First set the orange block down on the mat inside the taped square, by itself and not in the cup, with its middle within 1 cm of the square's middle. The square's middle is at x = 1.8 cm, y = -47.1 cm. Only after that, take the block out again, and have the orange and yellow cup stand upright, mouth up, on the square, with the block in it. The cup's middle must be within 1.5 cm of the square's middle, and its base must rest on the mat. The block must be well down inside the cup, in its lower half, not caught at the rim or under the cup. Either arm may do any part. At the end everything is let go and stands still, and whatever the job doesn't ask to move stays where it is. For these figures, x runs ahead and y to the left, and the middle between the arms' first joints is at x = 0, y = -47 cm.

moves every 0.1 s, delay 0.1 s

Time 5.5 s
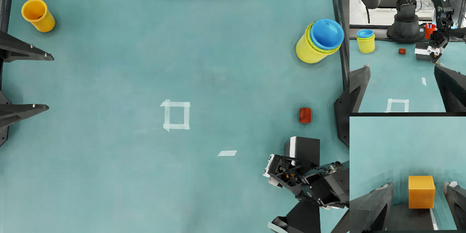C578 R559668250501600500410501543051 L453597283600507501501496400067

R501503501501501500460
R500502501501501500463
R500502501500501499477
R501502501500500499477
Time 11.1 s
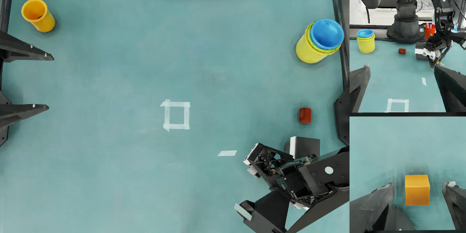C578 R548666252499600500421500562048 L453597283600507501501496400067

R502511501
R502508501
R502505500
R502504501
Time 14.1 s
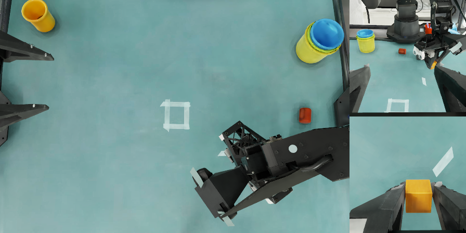C578 R531658259502600501445501583024 L453597283600507501501496400067

R469496525500516502490
R467498525500517502490
R468497523500515502490
R467498527500516502490
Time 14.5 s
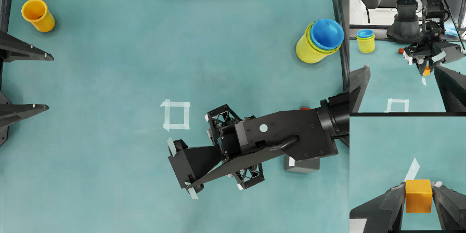C578 R522658266502600501462500592024 L453597283600507501501496400067

R465498528500516502490
R467497527500515502490
R467498529500516502490
R467498527500515503490
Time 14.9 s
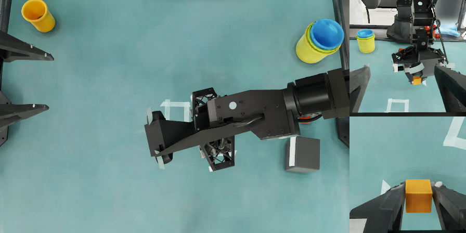C578 R513660274503600501479500598024 L453597283600507501501496400067

R468498526500514503490
R474497520500511503490
R479498516500507503490
R481499514500505503490
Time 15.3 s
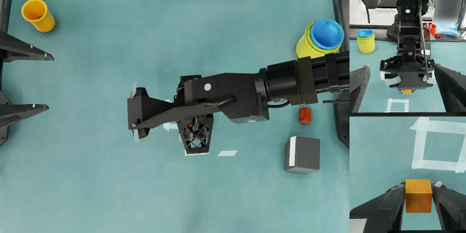C578 R505662281503600500493500600024 L453597283600507501501496400067

R483500513500504502490
R485498512500504503490
R486497511500504503490
R487496510500503503490
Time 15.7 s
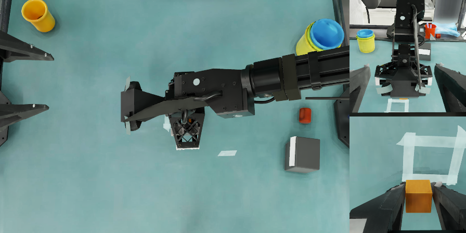C578 R502665283503600500497500600024 L453597283600507501501496400067

R486496510500503503490
R487496510500503503490
R488495510500503503490
R489493509500502503490
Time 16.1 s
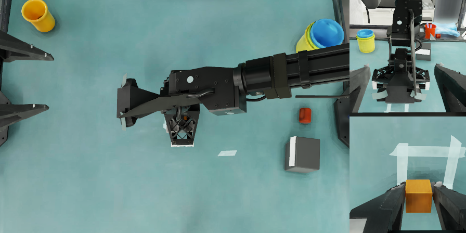C578 R500666285503600500499500600024 L453597283600507501501496400067

R491492506500502503490
R493492505500502503490
R493491505500502503490
R493491505500501503490
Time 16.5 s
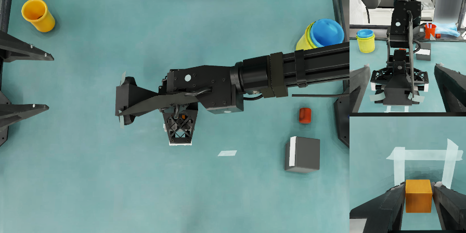C578 R499667285504600500500500600024 L453597283600507501501496400067

R493491505500501503490
R494492505500501503490
R495493503
R496494502
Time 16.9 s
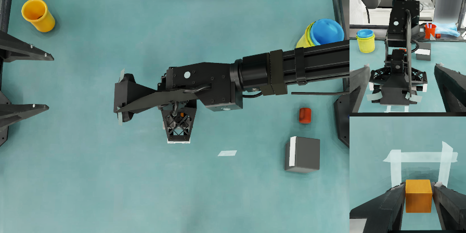C578 R498666287502600500501500600024 L453597283600507501501496400067

R497495500
R498495500
R499497500
R499497500
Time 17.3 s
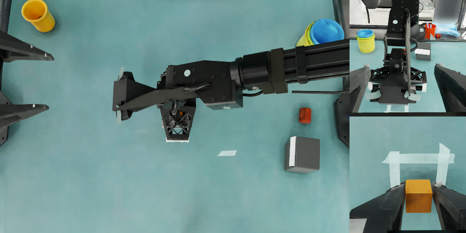C578 R498665287501600500501500600024 L453597283600507501501496400067

R500499499
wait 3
R499504500
R498507500
R497509500
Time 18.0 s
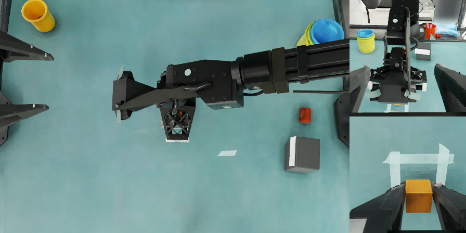C578 R497665287500600500501500600024 L453597283600507501501496400067

R498511500
R500515500
R501517501
R502516500
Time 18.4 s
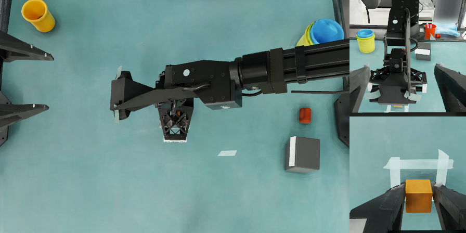C578 R496666287499600500501500600024 L453597283600507501501496400067

R503513500
R503512500
R504511500
R504511500
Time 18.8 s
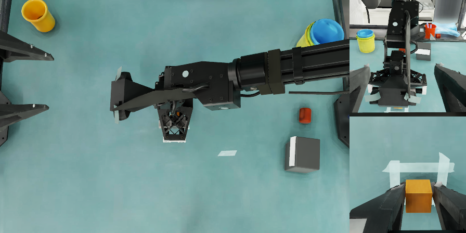C578 R496667287499600500501500600024 L453597283600507501501496400067

R503508500
R503506500
R502503500
R502502500
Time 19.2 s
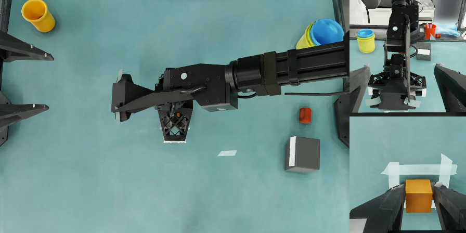C578 R496669287500600500501500600024 L453597283600507501501496400067

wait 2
R501500500501500500514
R501500500501500500510
R501500500500500500508
hold
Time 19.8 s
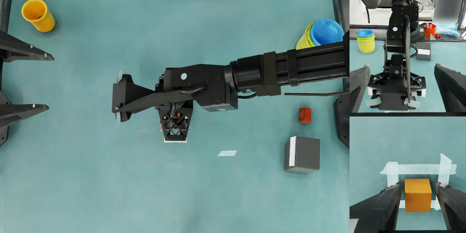C578 R496669287501600500501500600033 L453597283600507501501496400067

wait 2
R500487499500500500506
R499474500500500500506
R498460499500500501513
R494449500500500503510
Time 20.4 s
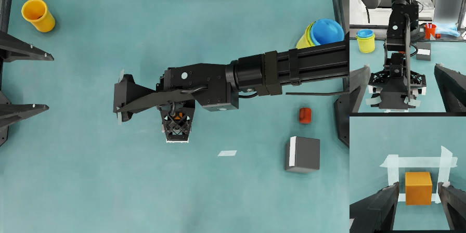C578 R498667287504600500501500600040 L453597283600507501501496400067

R494445500500500503506
R494459500
R499460500500500504500 L503503500500500503500
R504457500500500505500 L506507501500500505500
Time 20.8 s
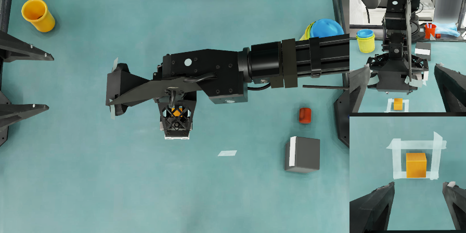C578 R498654287503600500501500600048 L453597283600507501501496400067

R507449500500500506500 L508508501500499507500
R506462500500500504500 L506503501501499504500
R514468500500501505500 L509504501501499506500
R522470500500501507500 L512507501501499509500
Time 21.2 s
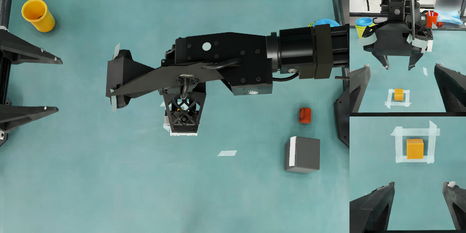C578 R500642287499600500501500600048 L455601283599515501502497400067

R527465500501501510500 L515511501500499512500
R520474500501501508500 L511507500500499508500
R523479500500501508500 L511507501500499508500
R530482499500501508500 L513508501501499510500
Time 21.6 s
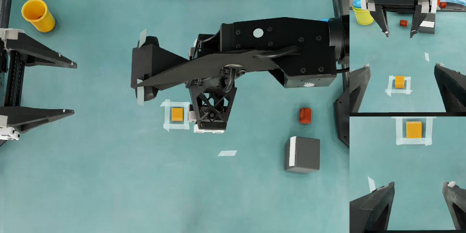C578 R508633287491600501502499600048 L459606283596528501502497400067

R535479499500501509500 L515511502501499512500
R525484500500501507500 L512506502501498509500
R525487500500501507500 L512506503501498509500
R531488500500501507500 L513507503503499510500
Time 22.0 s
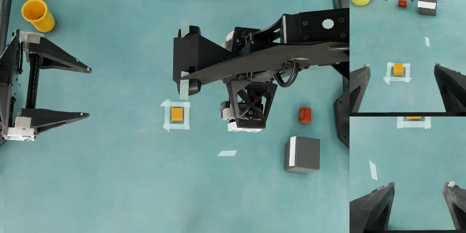C578 R519627286482598501502499600048 L463611283591541501503496400067

R536485499500502509500 L515511503503500512500
R526489500500502506500 L511505502503500508500
R526491500500501506500 L511506501501500508500
R530489500500501506500 L513506501501500509500
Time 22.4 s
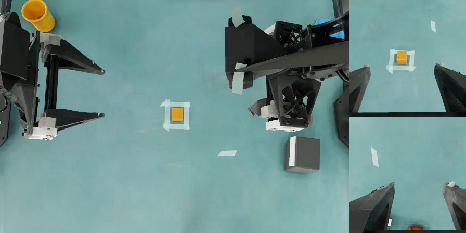C578 R530622286473596501503500600048 L467616284585553503504499400067

R536487500500501508500 L516509501501501511500
R526492500500501505500 L512505500501501508500
R526493500500501505500 L513507501500500509494
R530492500500501505500 L516510501500500512494
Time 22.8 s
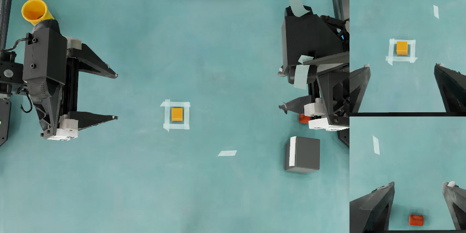C578 R540617285465594501503500600048 L471620284578563503503500400067

R528491500500501505500 L516509501500501512500
R516497501 L518512503500501514500
R505502501 L521515503500500516500
R500505501 L523518505500500519494
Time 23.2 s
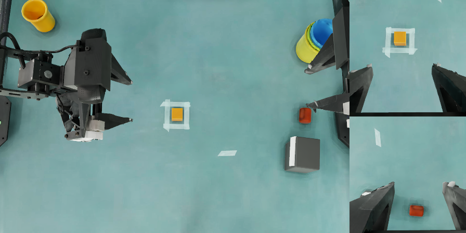C578 R549613285458591502504500600048 L477628284564577501502500400061

R498504501 L524518504500500520494
R498504501 L524517505500500520495
R497504501 L523518505500501520500
R498503501 L522517505500501519500
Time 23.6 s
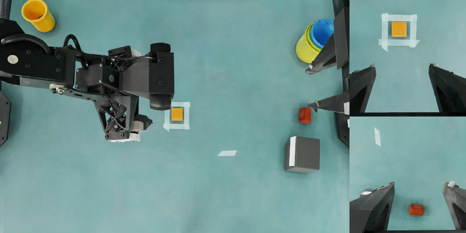C578 R549614285458591502504500600048 L484636284544590501502500400055

R498501501 L521518505500501519500
L520518504500501519494
L519518504499501519494
L516520504499500515500
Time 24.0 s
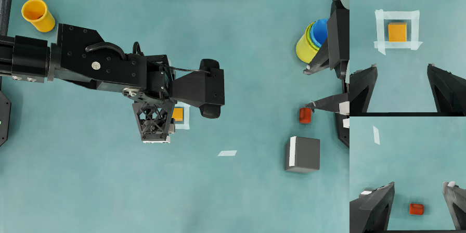C578 R549615285460592502505500600048 L492649285515599500499500400050

R499498500 L514518505500500510500
L511514505500500507500
R499498500 L508509504
L505504504
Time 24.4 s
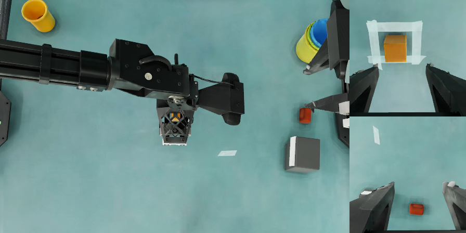C578 R549615285460592502505500600048 L495659285499600499499499400049

L504501504
L504498504500500497500
L503496504
L502496504
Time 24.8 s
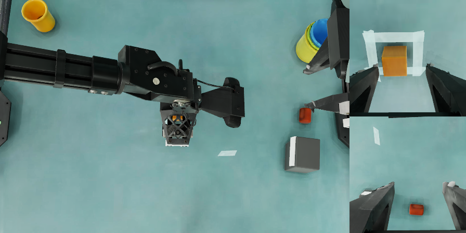C578 R549615285460592502505500600048 L497665285498600499499499400049

L501496504
L501495503
L500496504
L500493504
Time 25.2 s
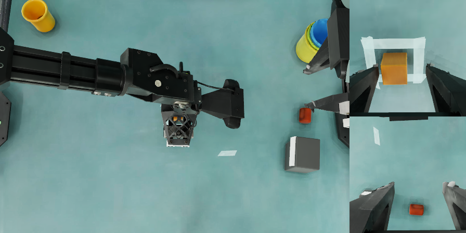C578 R549615285460592502505500600048 L497667285498600499498499400049

L500490504
L499488504
L499488504
L499488503
L500487504
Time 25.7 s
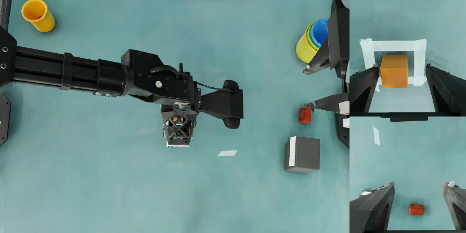C578 R549615285460592502505500600048 L497669285498600499498499400049

L501488503
L502488502
L502490500
L500495499
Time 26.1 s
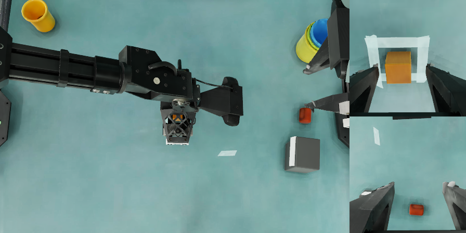C578 R549615285460591502505500600048 L497667286499600499499499400049

L500498500
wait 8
L501502502
L502503504
L502502503
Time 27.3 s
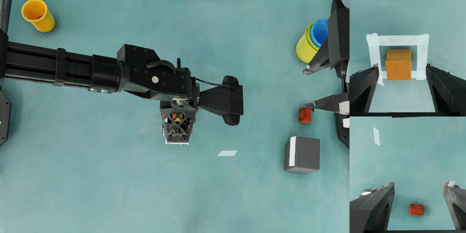C578 R549615285460591502505500600048 L497666286499600499498499400049

L502502503
L502502501
L502502501
L502502501
L502503502
L502502502
L501503501
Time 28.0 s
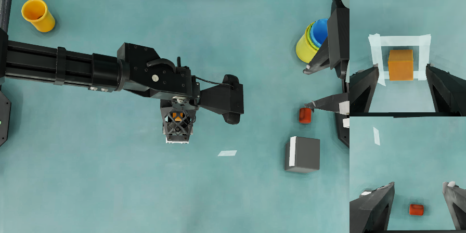C578 R549615285460591502505500600048 L497665287500600499499499400049

L501503501
L500503500
L499503499
hold
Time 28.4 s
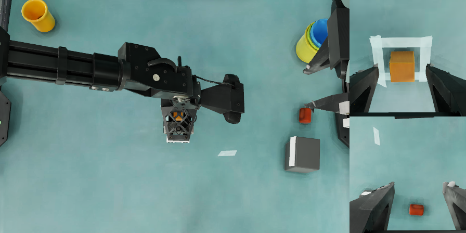C578 R549615285460591502505500600048 L497666287500600499499499400049

hold
hold
L499501499500500500460
L499501500500499500460
L500500500500499500466
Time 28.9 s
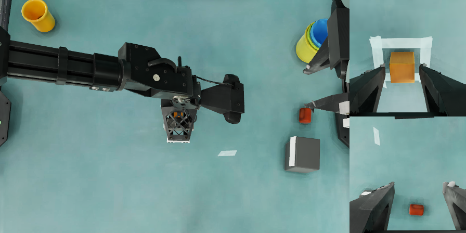C578 R549615285460591502505500600048 L498666287500600499499499400030

L499501500500500500477
L499500500500500500477
L499500500500500500477
L497489501
L496478501
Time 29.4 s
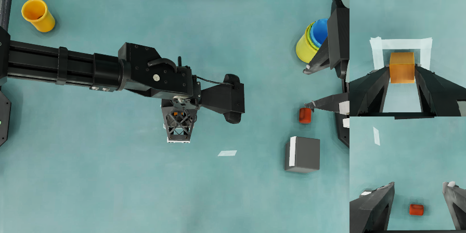C578 R549615285460591502505500600048 L498666287500600499499499400024

L484467512500499500490
L473459522
L466465529
L465476528
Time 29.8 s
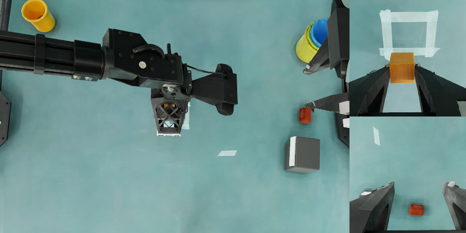C578 R549615285460591502505500600048 L492659290498600499499499400024

L466483525500501498490
L467487524
L466488524
L466490525
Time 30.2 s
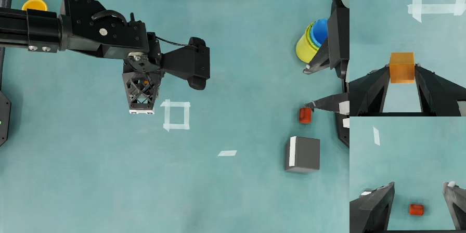C578 R549615285460591502505500600048 L479653300499600499499499400024

L466490525
L466491525
L466492524
L465492524500499500490
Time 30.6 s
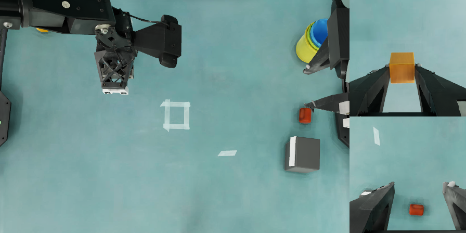C578 R549615285460591502505500600048 L467651309500600499498499400024

L465493524500498500490
L465494523500498500490
L465494523500497500490
L465494524500496500490
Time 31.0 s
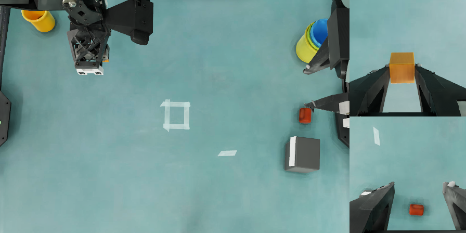C578 R549615285460591502505500600048 L455648318500600499501499400024

L464495524500496500490
L464495523500495500490
L464495523500495500490
L465496523500495500490
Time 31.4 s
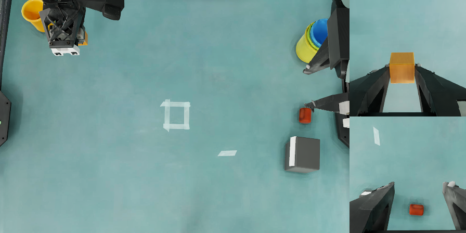C578 R549615285460591502505500600048 L443646326501600500506500400024

L464496523500494501490
L464496523499494501490
L465496522499494501490
L464498523499492501490
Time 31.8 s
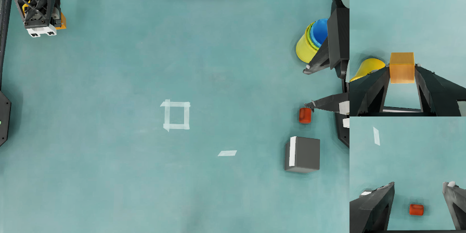C578 R549615285460591502505500600048 L431644335501600500513500401024

L467499521499492500490
L471501517499493500490
L477501513499494501490
L483504509499494501490
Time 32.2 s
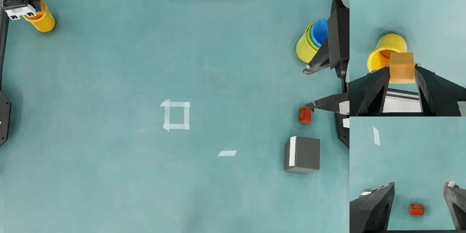C578 R549615285460591502505500600048 L420643343501600500522500402024

L487506507499495500490
L490508507499496500490
L491509505499497500490
L493509503499497501490
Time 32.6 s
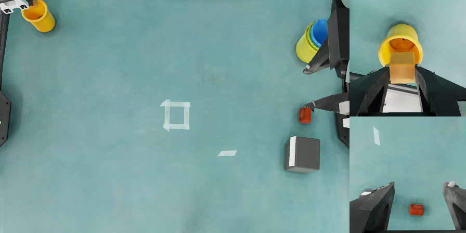C578 R549615285460591502505500600048 L416643346501600501528501404024

L493510502498497501490
L493510502498497501490
L493509504498497501490
L494508501
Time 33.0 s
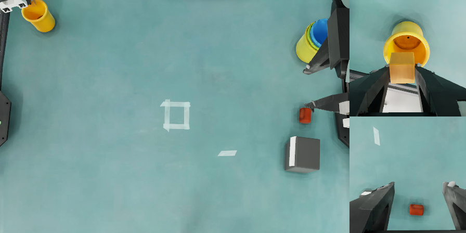C578 R549615285460591502505500600048 L414645347501600502531501405024

L496507500
L498505499
L499506498
L499506498
L499506498
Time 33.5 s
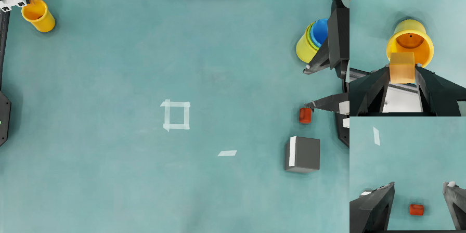C578 R549615285460591502505500600048 L413646348501600501532501405024

L499504499
L499502499
hold
hold
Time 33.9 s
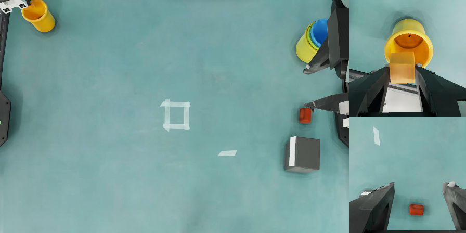C578 R549615285460591502505500600048 L413647348500600500532500405024

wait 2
L501504498
L502508497
L502512497
L503514497
L504513497
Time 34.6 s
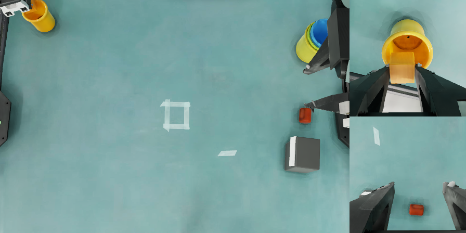C578 R549615285460591502505500600048 L413650347500600500533500406024

L503511497
L504508498
L503508498
L504508498
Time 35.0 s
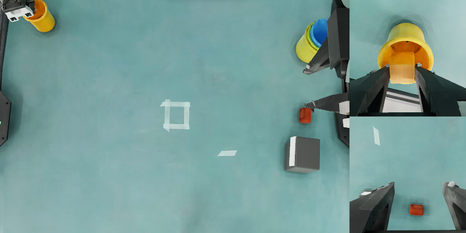C578 R549615285460591502505500600048 L413653347500600500533500406024

L504509498
L504507498
L503504498
L503501498
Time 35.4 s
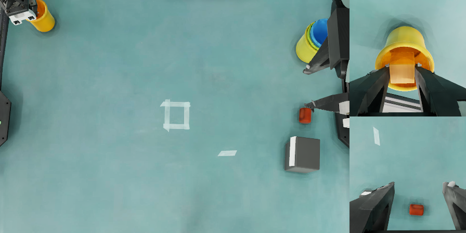C578 R549615285460591502505500600048 L413656347500600500533500406024

L503500498
L503500498
L503499499
hold
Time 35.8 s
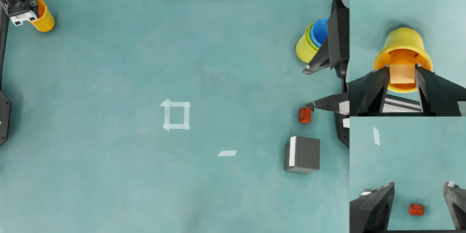C578 R549615285460591502505500600048 L413656346500600500533500406024

hold
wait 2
L499500501500500500514
L500500501500500500507
L500499501500500500505
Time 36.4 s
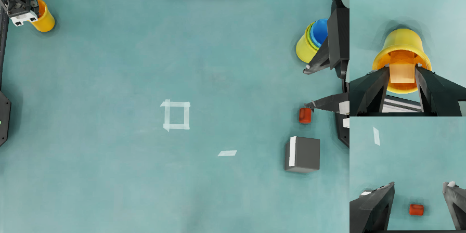C578 R549615285460591502505500600048 L414656346500600500533500405029

hold
hold
hold
hold
